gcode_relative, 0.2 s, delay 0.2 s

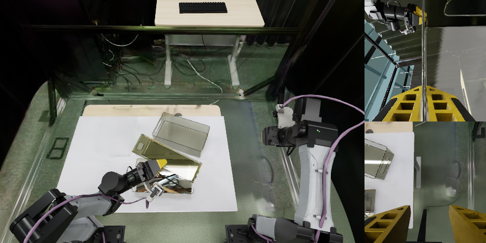R 277 -350 319, 49 1 -87, 1 -100 -1, 46. L 211 43 249, 39 -89 24, 36 -9 -93, 3. Camera -103 -1 959, 57 -3 -82, -1 -100 3

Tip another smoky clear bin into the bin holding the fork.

T1 G91 G1 X0.0 Y0.0 Z0.0 A0.0 B0.0 C0.0 S45.9
T2 G91 G1 X7.9 Y6.0 Z20.2 A-0.9 B3.5 C1.8 S0.0
